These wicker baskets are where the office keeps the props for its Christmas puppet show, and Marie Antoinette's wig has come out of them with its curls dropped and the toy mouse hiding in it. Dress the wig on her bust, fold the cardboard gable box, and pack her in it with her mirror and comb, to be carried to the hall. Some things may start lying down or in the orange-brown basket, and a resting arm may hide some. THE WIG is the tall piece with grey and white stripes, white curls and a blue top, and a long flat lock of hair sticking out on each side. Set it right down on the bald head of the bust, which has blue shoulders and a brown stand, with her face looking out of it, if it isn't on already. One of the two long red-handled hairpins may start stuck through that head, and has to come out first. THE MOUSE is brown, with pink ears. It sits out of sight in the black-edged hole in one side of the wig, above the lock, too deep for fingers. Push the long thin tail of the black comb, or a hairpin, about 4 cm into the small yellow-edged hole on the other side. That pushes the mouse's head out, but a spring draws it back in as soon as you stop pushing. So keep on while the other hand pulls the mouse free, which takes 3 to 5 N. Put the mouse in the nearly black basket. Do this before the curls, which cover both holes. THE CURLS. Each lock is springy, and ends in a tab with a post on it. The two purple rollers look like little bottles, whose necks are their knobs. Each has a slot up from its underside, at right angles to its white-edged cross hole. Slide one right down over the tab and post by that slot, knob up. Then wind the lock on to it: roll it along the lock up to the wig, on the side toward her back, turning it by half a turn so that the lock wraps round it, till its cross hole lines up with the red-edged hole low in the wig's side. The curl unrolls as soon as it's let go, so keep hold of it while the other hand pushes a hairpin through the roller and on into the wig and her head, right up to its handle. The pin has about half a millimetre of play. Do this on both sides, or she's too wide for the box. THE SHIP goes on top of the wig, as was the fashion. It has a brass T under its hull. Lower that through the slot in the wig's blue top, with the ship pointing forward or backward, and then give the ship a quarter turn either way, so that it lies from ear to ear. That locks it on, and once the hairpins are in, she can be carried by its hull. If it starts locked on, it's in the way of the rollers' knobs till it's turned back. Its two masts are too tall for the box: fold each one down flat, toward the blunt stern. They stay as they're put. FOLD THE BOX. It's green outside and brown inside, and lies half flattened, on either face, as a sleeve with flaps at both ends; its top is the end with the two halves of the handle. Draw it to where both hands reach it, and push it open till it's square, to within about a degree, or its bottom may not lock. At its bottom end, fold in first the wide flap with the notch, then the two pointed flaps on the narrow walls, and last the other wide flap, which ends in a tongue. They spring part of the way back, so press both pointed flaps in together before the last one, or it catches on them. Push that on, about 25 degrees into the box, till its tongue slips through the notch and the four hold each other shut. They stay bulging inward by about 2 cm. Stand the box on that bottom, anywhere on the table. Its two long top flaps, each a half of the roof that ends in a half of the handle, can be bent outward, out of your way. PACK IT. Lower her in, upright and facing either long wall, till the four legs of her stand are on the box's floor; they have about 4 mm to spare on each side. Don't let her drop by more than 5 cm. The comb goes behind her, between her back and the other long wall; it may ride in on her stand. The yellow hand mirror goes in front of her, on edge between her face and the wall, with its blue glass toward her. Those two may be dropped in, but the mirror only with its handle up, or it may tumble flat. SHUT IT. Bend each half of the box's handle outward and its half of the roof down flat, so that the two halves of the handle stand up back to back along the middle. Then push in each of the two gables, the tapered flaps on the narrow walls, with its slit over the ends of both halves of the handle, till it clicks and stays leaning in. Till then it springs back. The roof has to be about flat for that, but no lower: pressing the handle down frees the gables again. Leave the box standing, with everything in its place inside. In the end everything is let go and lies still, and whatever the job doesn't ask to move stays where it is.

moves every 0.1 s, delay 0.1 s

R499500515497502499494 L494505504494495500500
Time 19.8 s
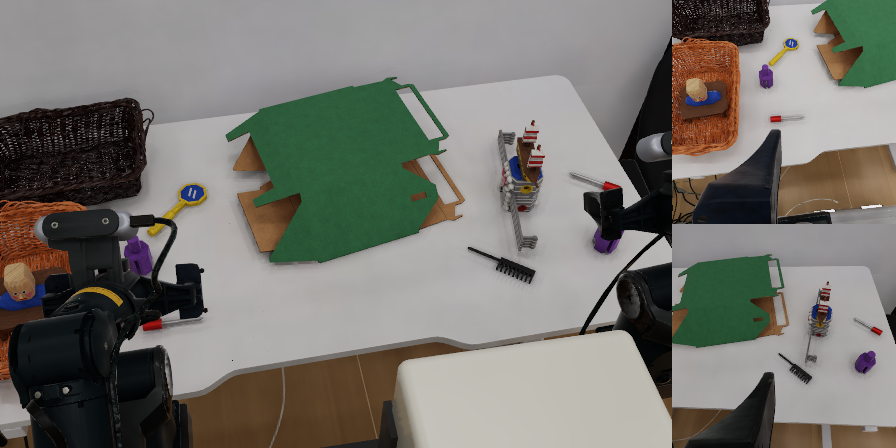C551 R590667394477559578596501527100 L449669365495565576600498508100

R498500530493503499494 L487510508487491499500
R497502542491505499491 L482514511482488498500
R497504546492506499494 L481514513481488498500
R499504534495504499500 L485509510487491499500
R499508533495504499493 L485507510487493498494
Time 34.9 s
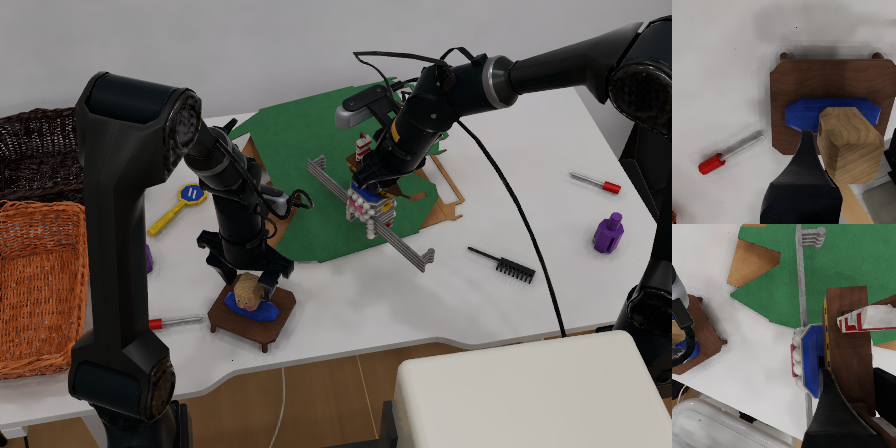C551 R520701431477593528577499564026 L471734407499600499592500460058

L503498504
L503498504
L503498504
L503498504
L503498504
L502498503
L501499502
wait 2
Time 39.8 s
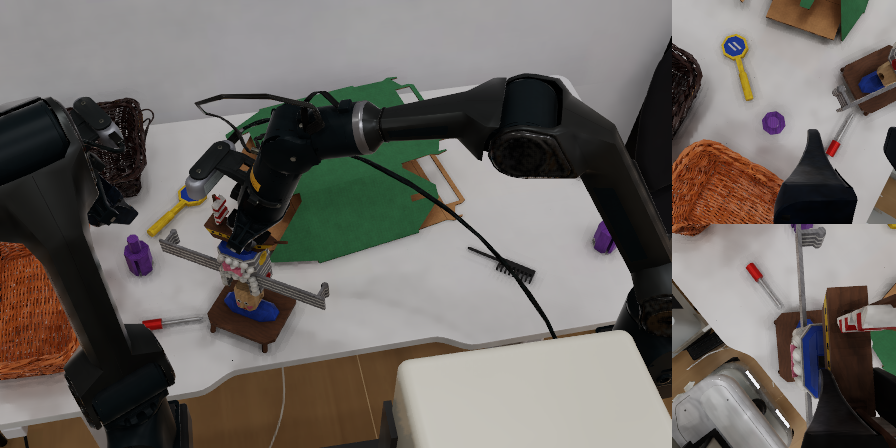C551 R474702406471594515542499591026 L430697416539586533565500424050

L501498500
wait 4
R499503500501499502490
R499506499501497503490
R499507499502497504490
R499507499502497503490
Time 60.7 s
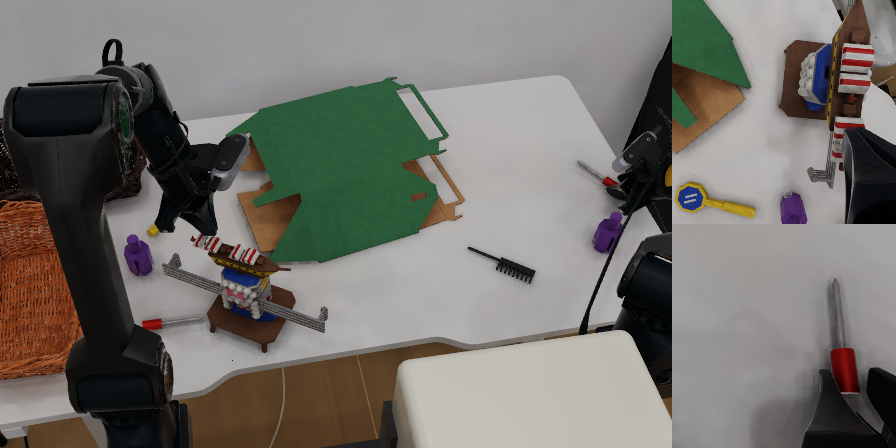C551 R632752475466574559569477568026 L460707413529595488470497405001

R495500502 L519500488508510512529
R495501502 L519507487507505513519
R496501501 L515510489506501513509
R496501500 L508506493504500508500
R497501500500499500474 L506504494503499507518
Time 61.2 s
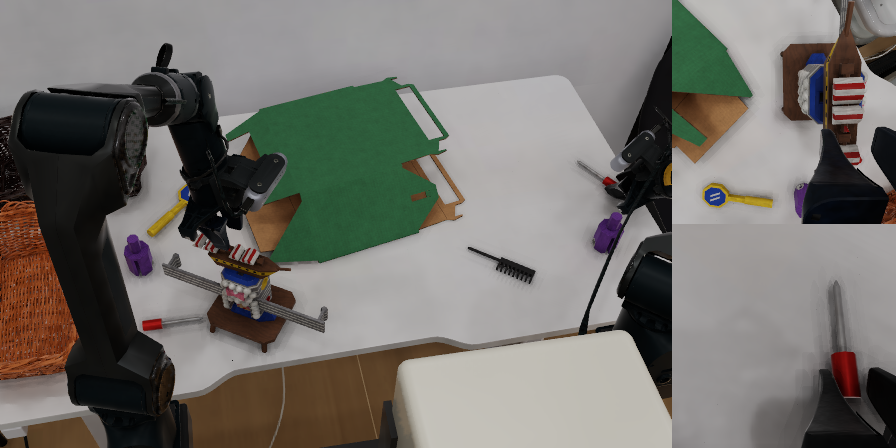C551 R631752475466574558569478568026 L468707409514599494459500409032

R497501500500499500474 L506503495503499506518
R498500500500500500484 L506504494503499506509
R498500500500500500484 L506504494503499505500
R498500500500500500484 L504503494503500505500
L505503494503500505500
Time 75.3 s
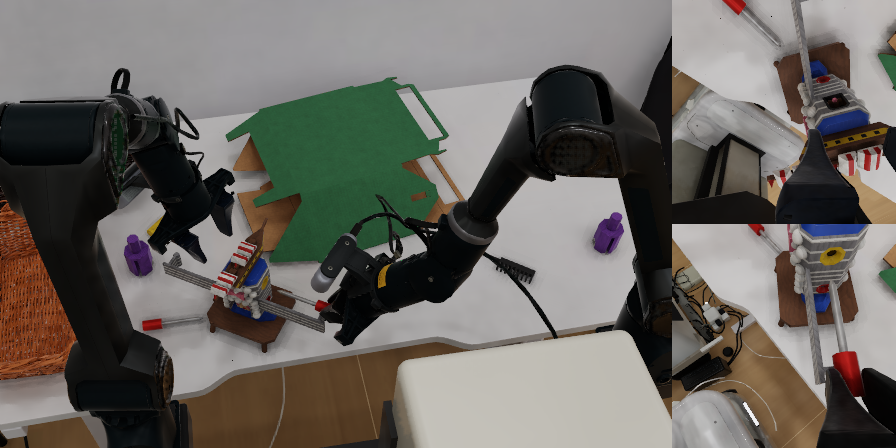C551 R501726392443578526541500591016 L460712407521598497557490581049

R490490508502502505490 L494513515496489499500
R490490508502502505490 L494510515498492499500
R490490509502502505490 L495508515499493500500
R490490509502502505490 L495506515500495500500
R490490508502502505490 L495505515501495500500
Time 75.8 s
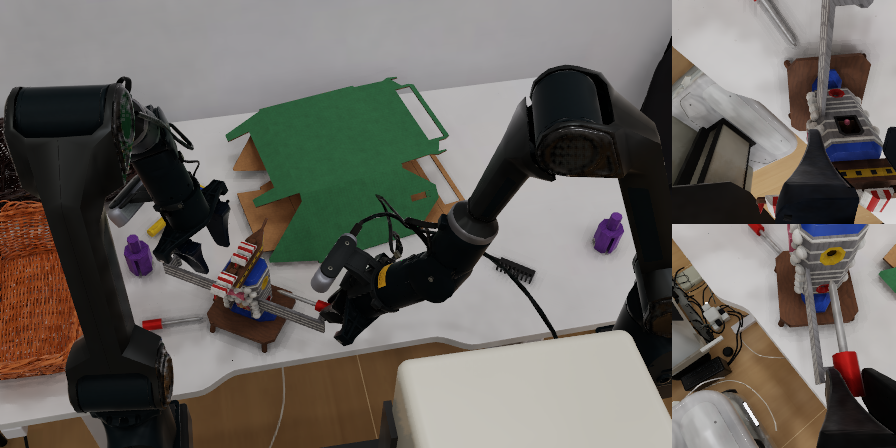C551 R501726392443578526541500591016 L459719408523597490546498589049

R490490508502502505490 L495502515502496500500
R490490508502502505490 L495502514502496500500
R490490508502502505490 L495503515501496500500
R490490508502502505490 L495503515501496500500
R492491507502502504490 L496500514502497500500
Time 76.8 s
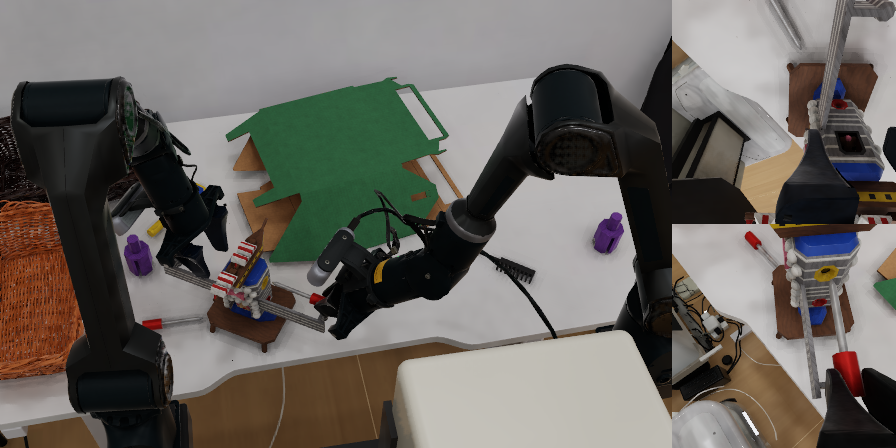C551 R499725394441575528543500590016 L458722409525596487539502592049

R498497501 L496497512503500500500
R498497501 L495496512504500501500
R498497501 L496496512504501501500
R498497501 L496496512504501501500
R498497500 L496496512504500501500
R498497500 L496496513504500501500
R498497500 L495496513504500501500
R498497500 L495496512504500501500
R498497500 L495496512504500501500
R499497500 L496496512504500501500
R499497501 L496496512504500500500
R499498501 L495496512504500501500
R499497500 L496496512504501501500
R499497500 L496496512504501501500
R499498500 L495496512504500501500
R499498500 L495496512504500501500
R499498500 L495496512504500501500
R499498500 L496496512504501501500
R499498500 L496496512504501501500
R499498500 L496496511503501500500
R499498500 L496496510503500500500
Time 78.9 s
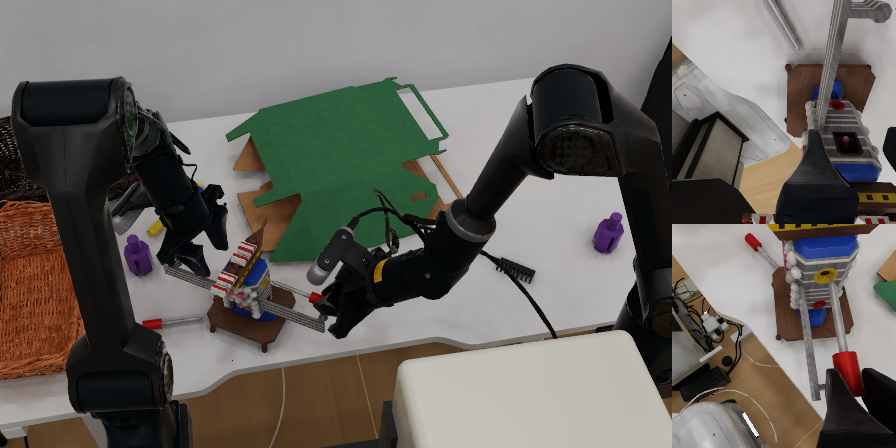C551 R499724394440575528543500590016 L458722409525596487539502592049

R499498501 L497497509
L497497508
L498497508
L498497508
R498501501500499499490 L498497508
R497504501499498497490 L498497508
R498505501499497496490 L498497508
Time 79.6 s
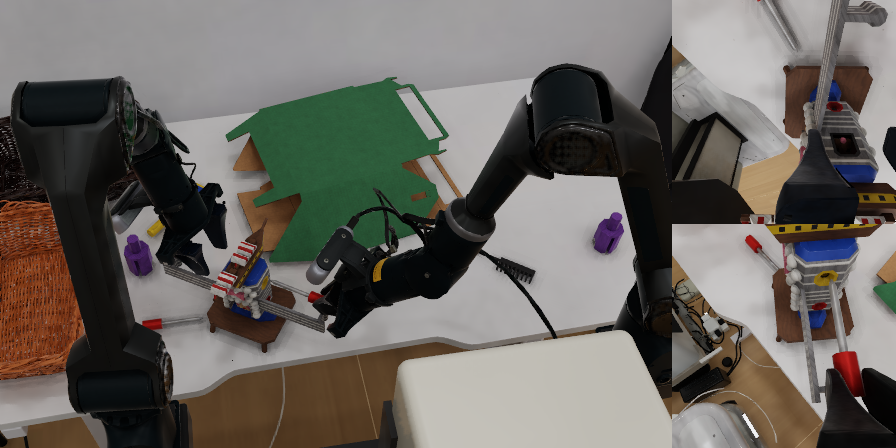C551 R498724395440575528543500590016 L458722410525596488539502592049

R501507499499497495490 L498498506
R503507498499498496490 L499498504
R503507497499498497490 L499499502
R503506497499499497490
R504506497499499497490
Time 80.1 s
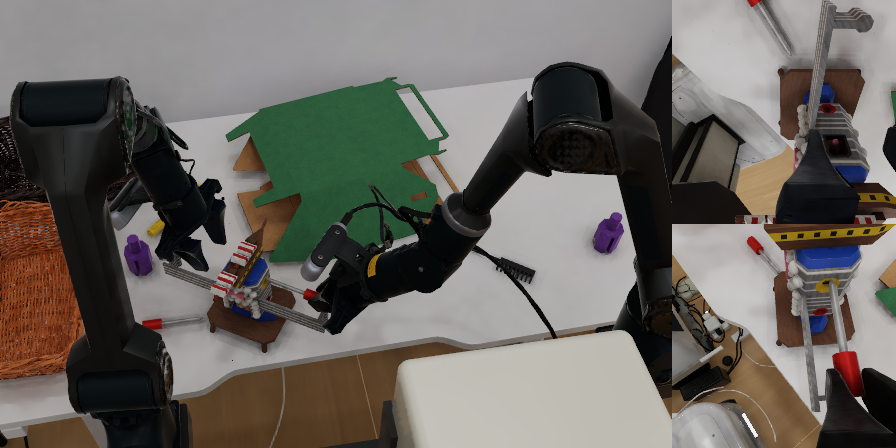C551 R497724395440575527541500591016 L457722411525596489539500592049

R504506497499499497490
R504506498
R504506498
R504506498
R504506498
R504506498
R503505498
R502504498
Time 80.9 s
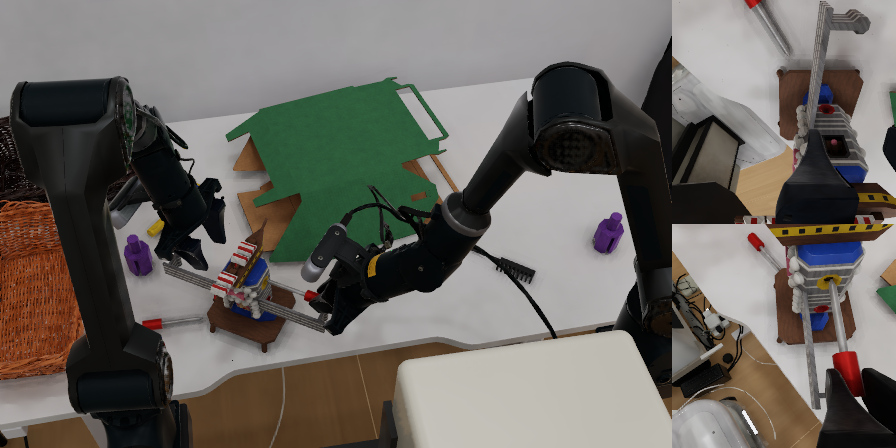C551 R498724395441576526540500591016 L457722412525596490539500592049

R502504499
R502504499
R502504499
R502504499
R502504499
R502504499
R501503499
R501502499
hold
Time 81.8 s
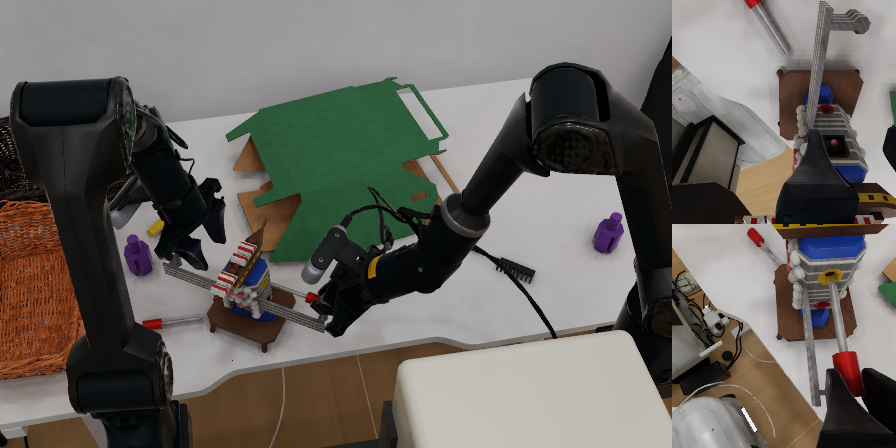C551 R498725395442577526540500592016 L457722412525596490539500592049

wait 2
R498501501
R495502503
R492501504
R491500505
R489499505
R487499506
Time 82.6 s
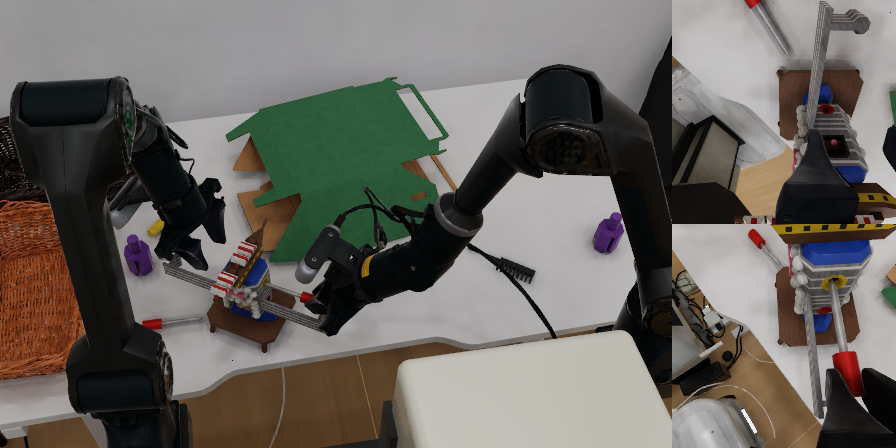C551 R496726396442577526540500592016 L457722412525596490539500592049

R485499507 L502505499
R484498508 L503508498500501501500
R488498506 L502508499
R489498505 L503511497
R489498505 L504512495
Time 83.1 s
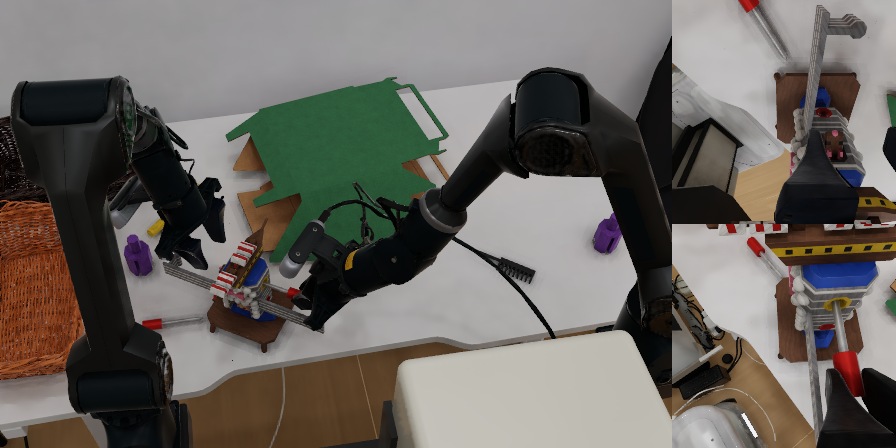C551 R491726398442578525540500592016 L457722413524597491539499592049

R489497505 L505512494
R491497504 L505510493
R494498503 L506511493
R496498502 L506512493
R497498502 L506513493
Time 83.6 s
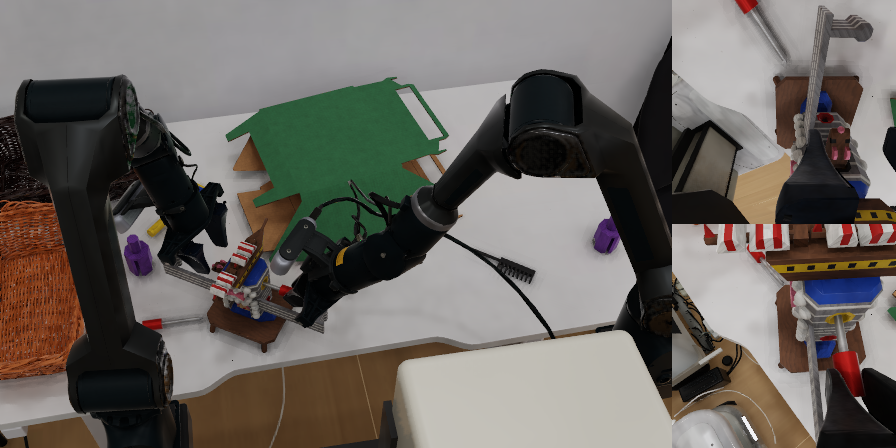C551 R488726399443578525540500592016 L457725412524597491539499592049

R497497501 L505510493
R497497501 L504508494
R497498501 L504506494
R497498502 L504505494
R497498502 L503505494
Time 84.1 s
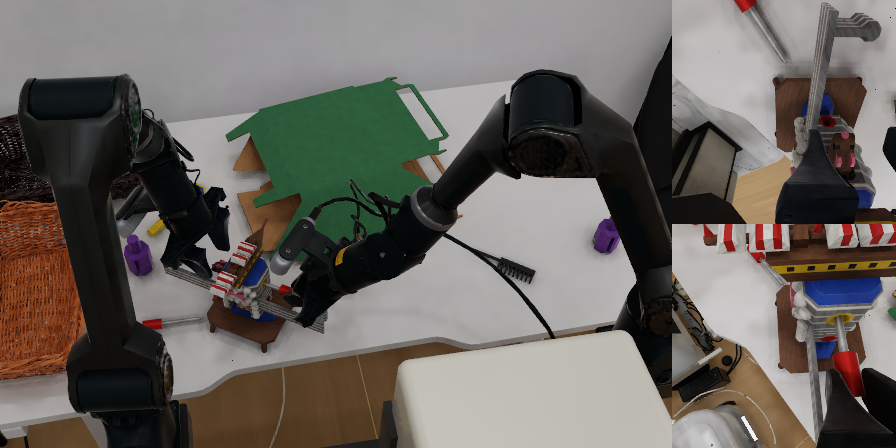C551 R488726399443578525540500592016 L458727412524597491539499592049

R497498501 L503505494
R498497501 L503505494
R498498501 L503505494
R498498501 L503504494
R498497501 L503503495
R498497501 L502502497
R498498501 L501502498
R498498501 L501502498
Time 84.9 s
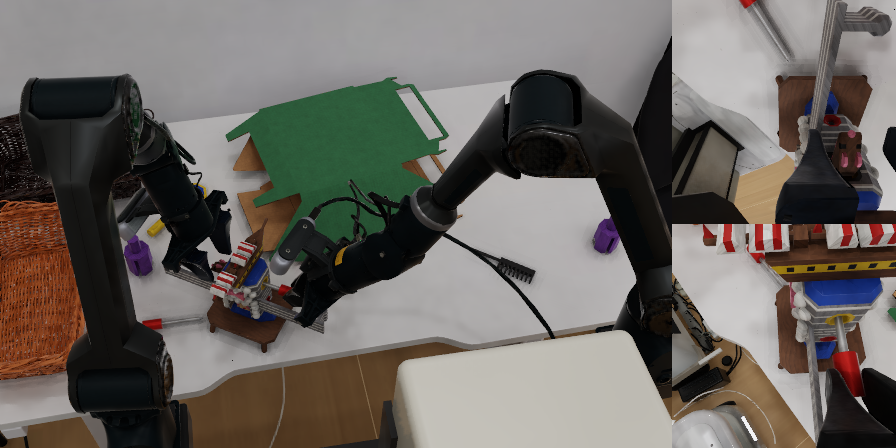C551 R488726399443578525540500592016 L458728411524597490539500592049

R498497502 L501501498
R498497502
R497497501
R497497501
R498497501
R498497502
R498497501
R498498501
R498497501
R498497502
R498497501
R497497501
R497497501
R498497502 L501500500500501500500
R498497502 L502500499
R498497501 L502500499500501500460
R497497501 L501500500500501500460
R497497501 L500499500500500500465
R498497501 L500499500500500500484
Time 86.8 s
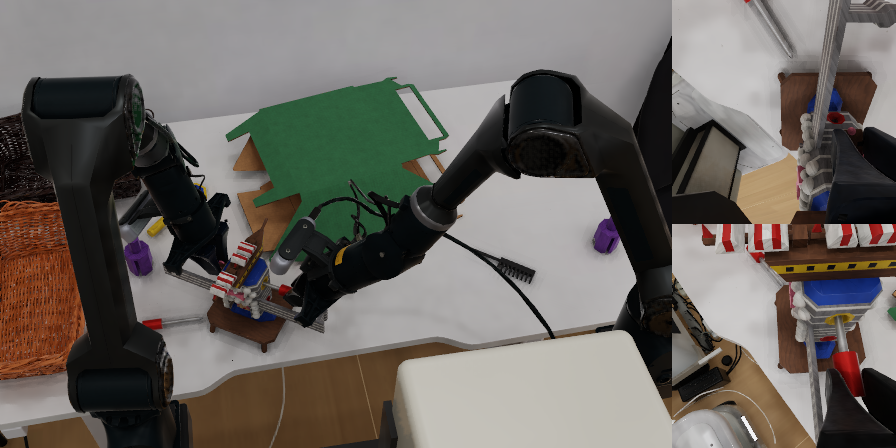C551 R488726399443578525540500592016 L459728410524597489540500592015

R498497501 L500500500500500500486
R498497502 L500500500500500500486
R498497502 L500500500500500500486
R497500501 L496499502
R497502501 L492499504
R497502501 L489499505
R498501502 L486499507
R499501501 L484499508
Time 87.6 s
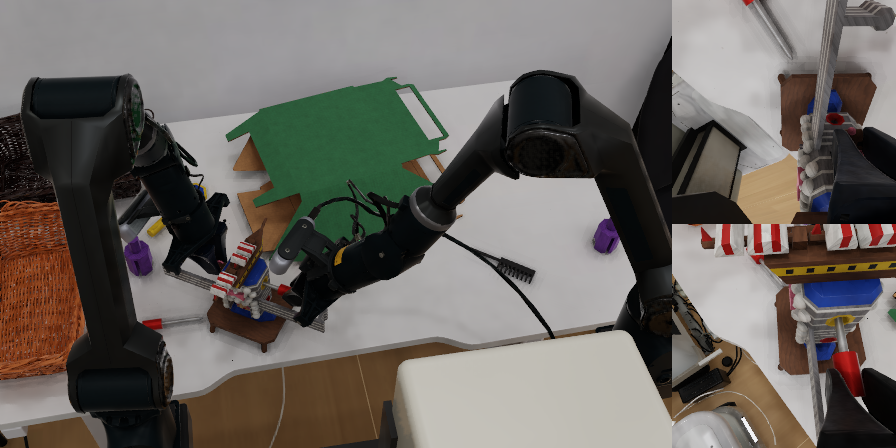C551 R488726399442578525540500592016 L459728410524597489541500591014

L483499509
L482499510
L483499509
L484499507
L488499504
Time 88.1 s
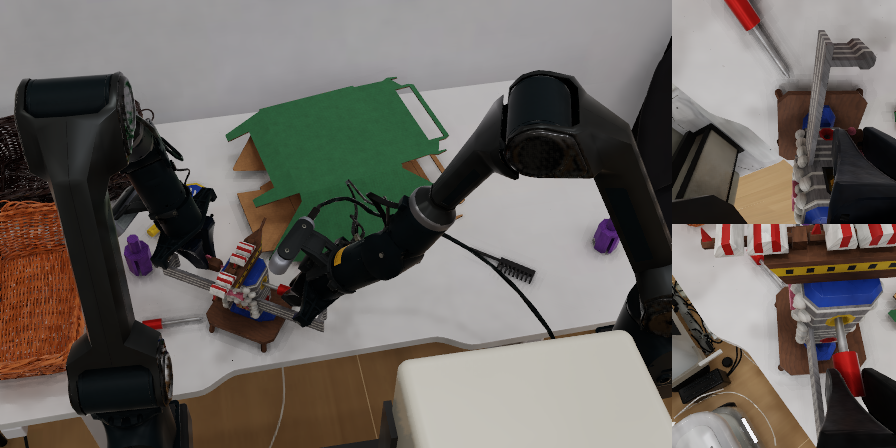C551 R488726399442578525540500592016 L454728413524596490539499592014

R500500501 L489498503
R500499501 L489498504
R500498501 L488498505
R500497501 L487499505
R500496501 L488499505
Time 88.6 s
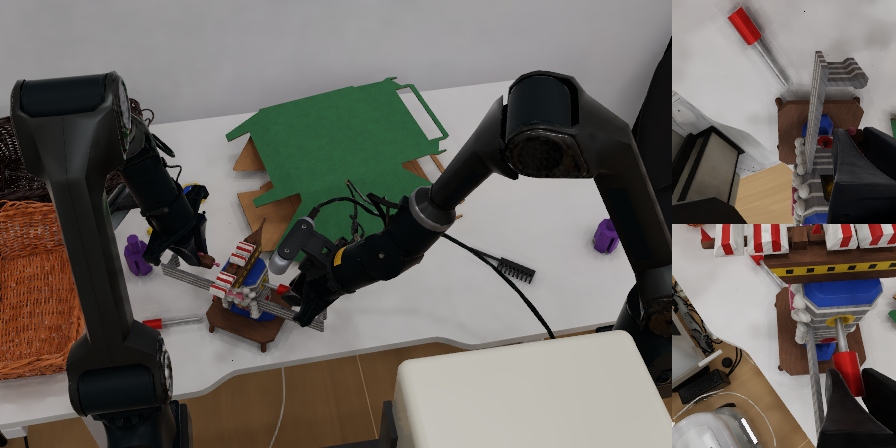C551 R488727399442577525540500592016 L451728415525596490539499592014

R500497500 L491499503
R500497500 L494498502
R500497500 L495498501
R500497501 L495498501
R500497501 L495498502
R500497500 L495498502
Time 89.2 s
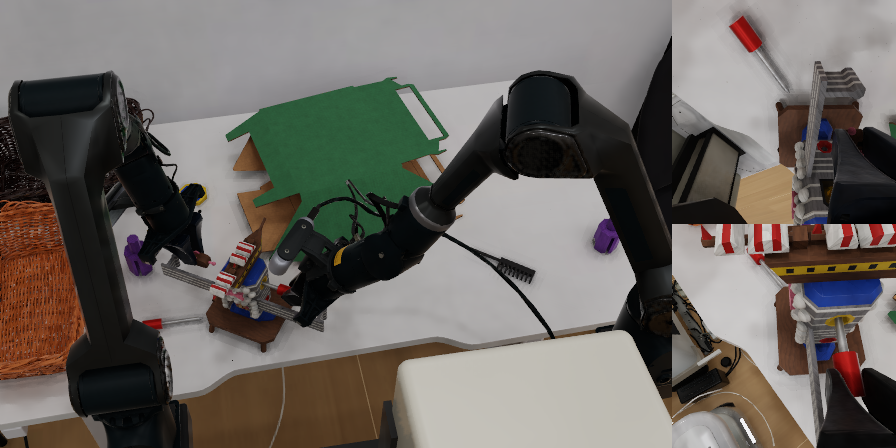C551 R488727400442577526539499592016 L449728415525596490540500592014

R500497500 L496499501
R500496500 L497500501
R500496500 L497499501
R500497500 L497499501
R500497501 L497499501
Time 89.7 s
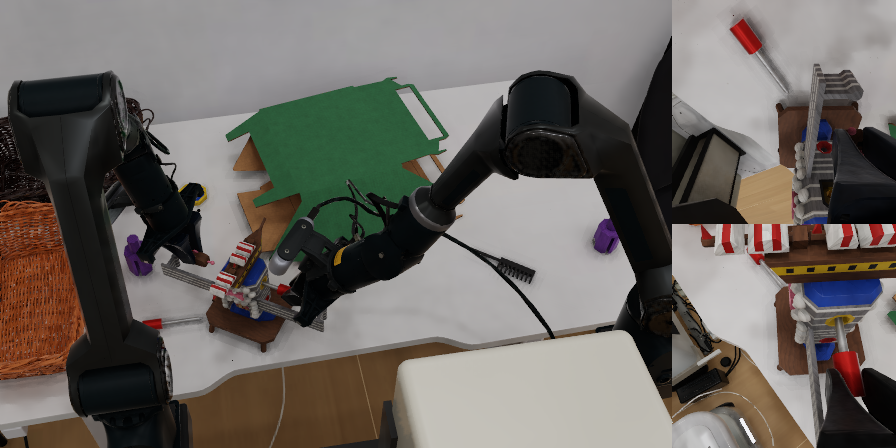C551 R488727400442577526539499592016 L449728415524596490540500592014

R500496501 L497499501
R500497500 L497499501
R500497500 L497500501
R500497500
R500496500
R500497500
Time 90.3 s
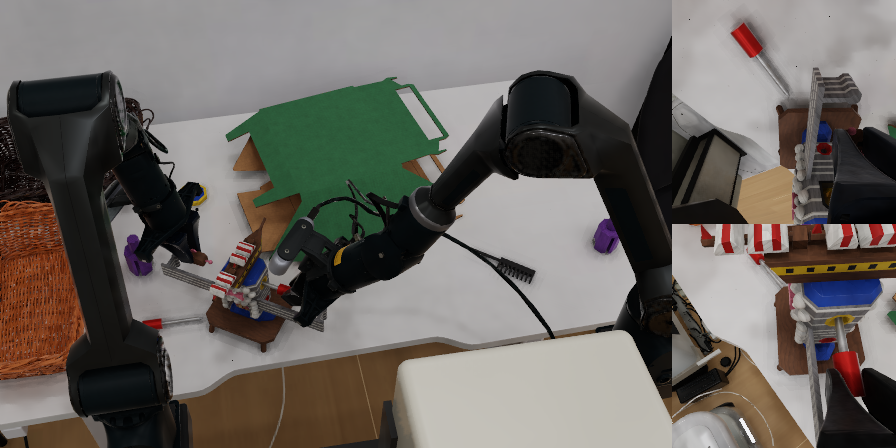C551 R488727400442577526539499592016 L448728416524596490540500592014

R500497500
R500497501
R500496501
R500497500
R500497500
R500496500
R500497500
R500497500
R509497496 L499485499506503502490
R518497492 L498470499512506504490
R521498491 L498468499513507504490
R524498489500501500490 L494465502515507505490
R527498487 L492463504517507506490
R523498489 L493470503514506505490
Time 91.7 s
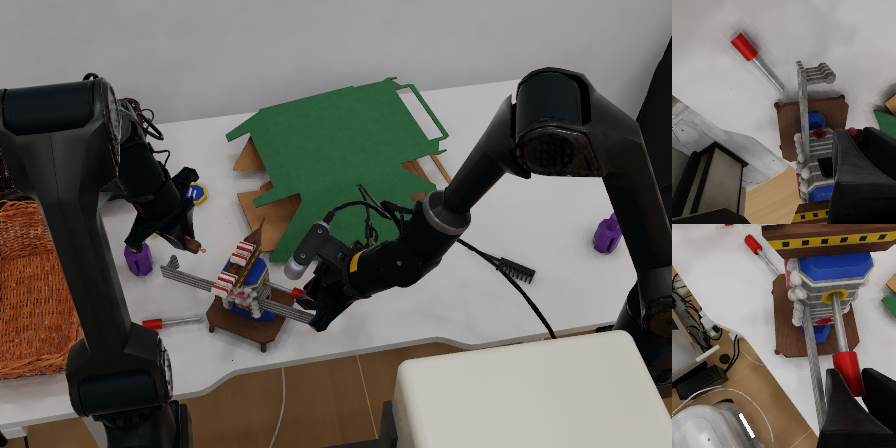C551 R494726397442577527540498592016 L447717416520598501547490588014

R527493494499501499490 L488470509515505506490
R529485499498501500490 L483469513516505507490
R523483501 L484474512515504506490
R524480508498502501490 L481478515514504507490
R528477514497503500490 L479481518512504508490
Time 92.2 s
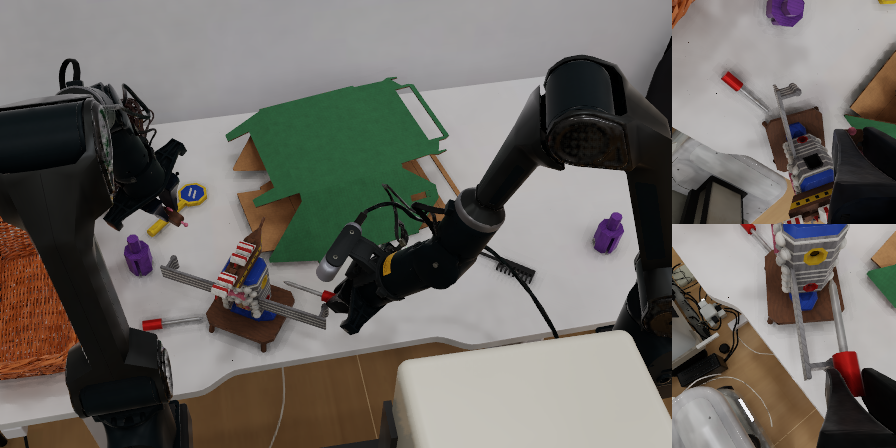C551 R504724396444579526541499591016 L442706420514597518555477580014

R533474517496504500490 L475480521513504509490
R527481511496502499490 L480482520511503507490
R527482511497502499490 L477482525511502507490
R530480512498503499490 L473483529511502508490
R534476515498504499490 L468483533512503509490
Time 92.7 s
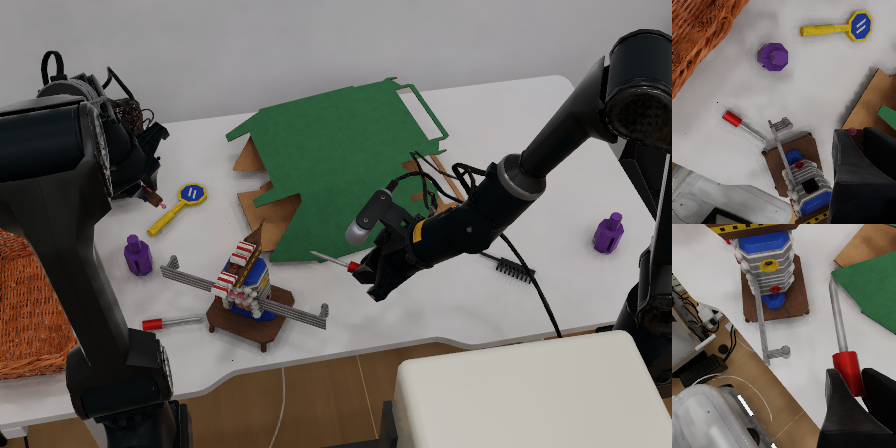C551 R514715402445579526546503589016 L434700426507596529561473575014

R527482511498503499490 L474488526509502508490
R527482511499503499490 L474491526508503508490
R530481512500504500490 L472493528507503508490
R535477516501506500490 L468492533508503509490
R528483511501504499490 L474493527507502507490
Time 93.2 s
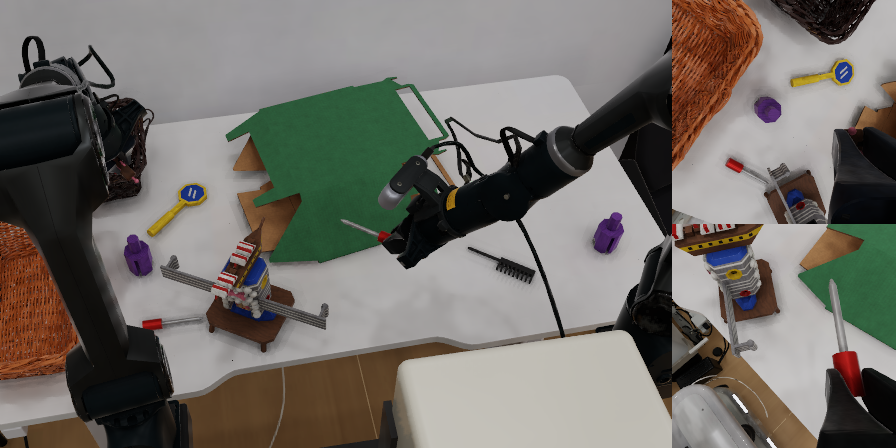C551 R525707409446579529551503586016 L423697436499593537566473570014

R528482511502504499490 L474494527507502508490
R530481512503505499490 L472495529507503508490
R534477515503506499490 L468494533507504510490
R527483510502505499490 L475494527506503508490
R516491503 L474496528506503508490
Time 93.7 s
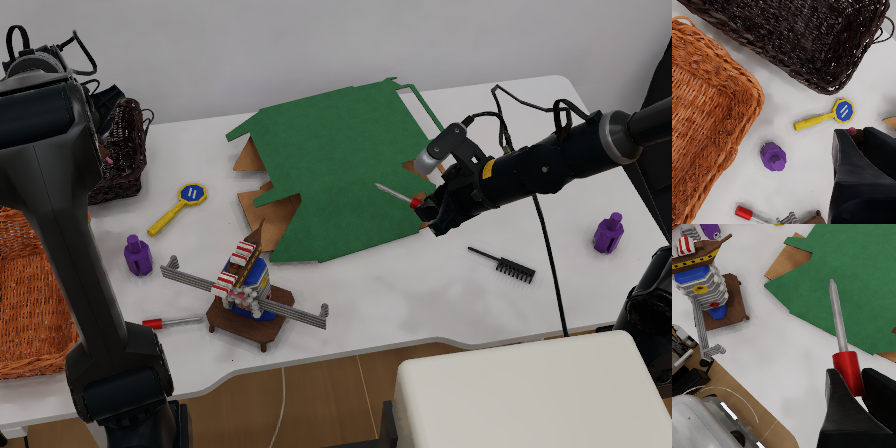C551 R536698416448577537559501581016 L413697446492590543572475565014

R508498498 L472498530506504509490
R505500497 L467499534507504510490
R504500497 L475498526506503508490
R504500496 L476501526505504508490
R504500496 L474505529505505509490
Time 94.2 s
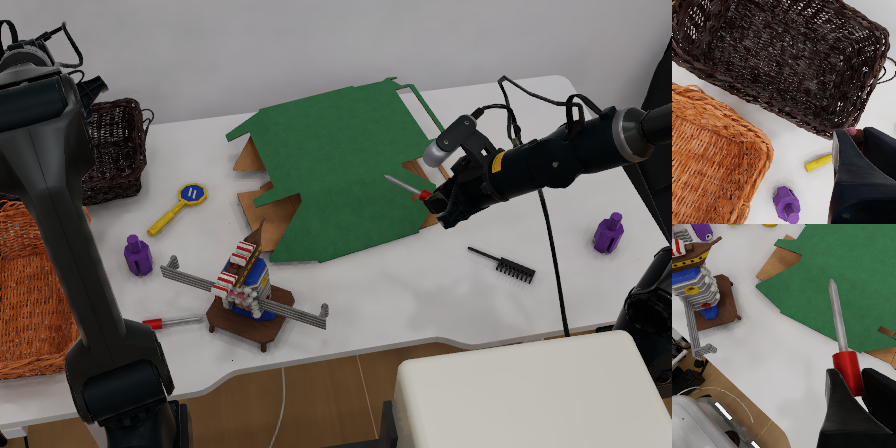C551 R538697417449577538559500581016 L403698456486587548577479560014

R503500497 L469508534505506511490
R503500497 L477505525504504508490
R503500497 L480509523504504508490
R503500497 L480514524503505509490
R503500496 L477520529503506510490
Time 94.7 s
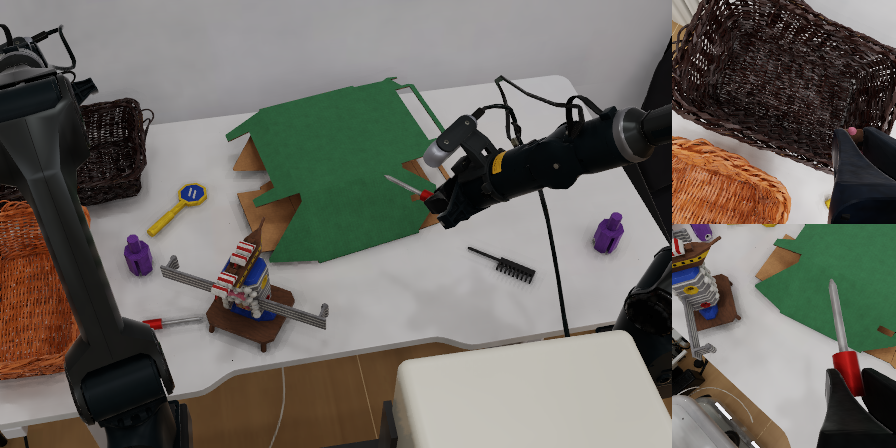C551 R538697417449577538559500580016 L394705465482585550583486554014

R503500497 L479527526501507510490
R503500497 L482530523501507509490
R503500496 L485532521500507508490
R503500496 L486532523501506506490
R503500497 L486531525502504505490
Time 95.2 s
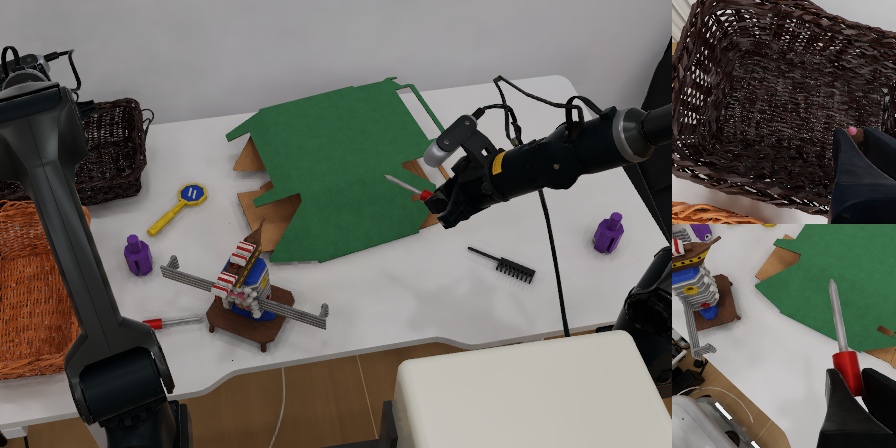C551 R538697417449577538559500580016 L388720473479584550589496545014

R503500496 L487530525502503504490
R503500496 L487528526503502503490
R503500497 L488524526503501503490
R503500497 L490520523503500502490
R503500497 L492515518
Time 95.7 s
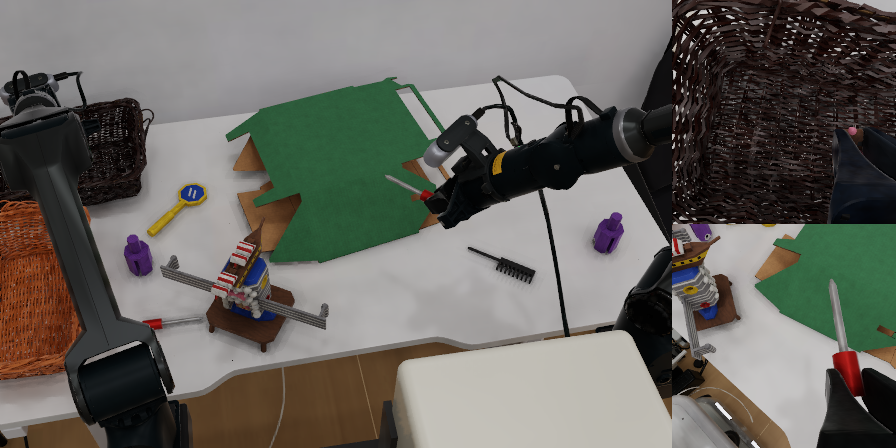C551 R538697417449577538560500580016 L383735482478584550591500541014

R503500496 L495510515
R503500496 L496506513
R503500497 L497504512
R503500497 L497502511
R503500496 L498502510
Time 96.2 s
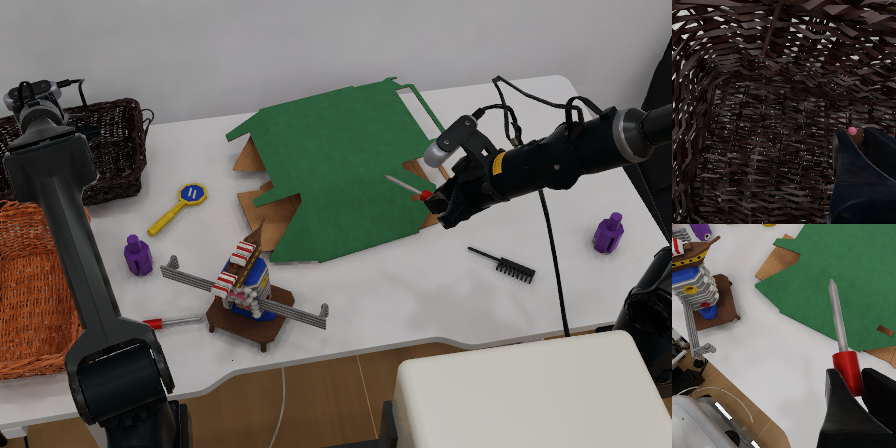C551 R538697417449577538560500580016 L381742486477583550591500541014

R503500497 L498501509
R503500497 L498501509
R503500497 L498501509
R502499497 L499499508
R502499497 L500497506502499500527
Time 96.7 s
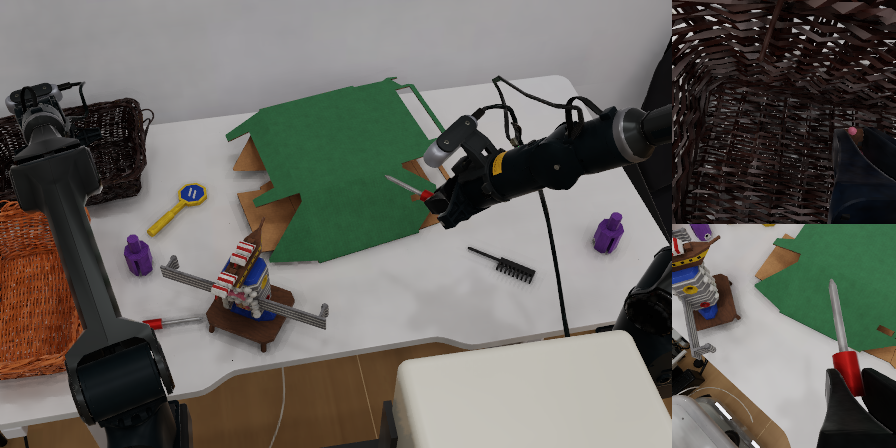C551 R538697417449577538560500580016 L380745488477583551591500541014

R503500497 L500496504502499500527
R503500497 L500496504502499500521
R502499497 L500495504
R503499497 L501494504
R503500497 L501494505
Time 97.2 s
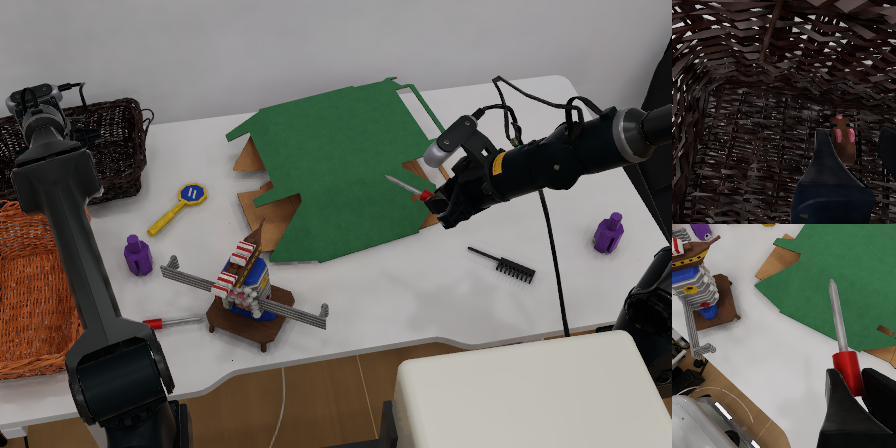C551 R538697417449577538560500580016 L379745488477583550591500541039

R503500497 L501494504
R502499497 L500494504
R502499497 L500494504
R502499497 L500494504
R503499497 L501494505
R503499497 L501494505
R503500497 L500494504
R502499497 L500494504
R502499497 L500494504
R503500497 L501494504
R503499497 L501494505
R502499497 L501494505
R502499497 L500494504
R503500497 L500494504
R503499497 L500494504
R502499497 L501494505
R502499497 L501494505
R503499497 L501494505
R503500497 L500494504
R502499497 L500494504
R502499497 L500494504
R502499497 L500494504
R503499497 L500494504
R503500497 L500494504
R502499497 L500494504
R502499497 L500494504
R503499497 L505476491
R502499497 L511457478
R502500497 L515443470502500501500
R502499497 L515436470503501502500
R502499497 L516445474500507504500
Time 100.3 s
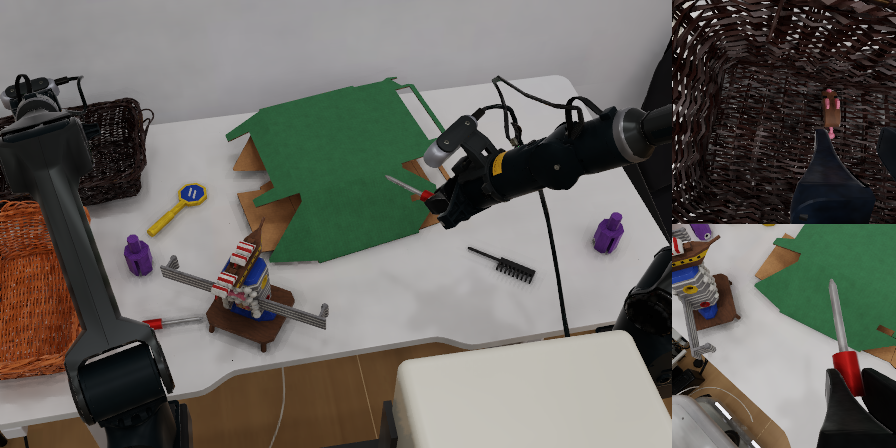C551 R538697417449577538560500580016 L383734480477584549591501542039

R503500497 L517457475497512506500
R502499497 L518469477494517508500
R502499497 L520477477492519509500
R502499497 L521483478490521509500
R502499497 L523486479490522509500
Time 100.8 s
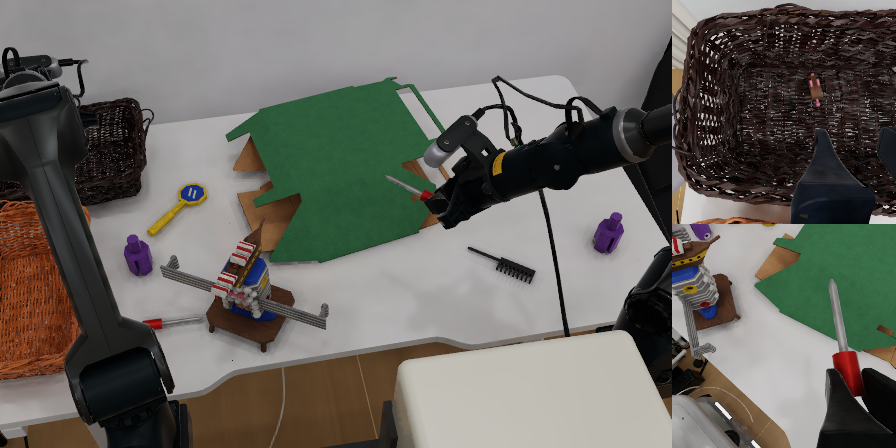C551 R538697417449577538560500580016 L388718470478584549596511525039

R502500497 L523490479489523509500
R502499497 L523492478489523509500
R502499497 L522495477489523508500
R502499497 L522496477489523508500
R502499497 L522498478489524508500
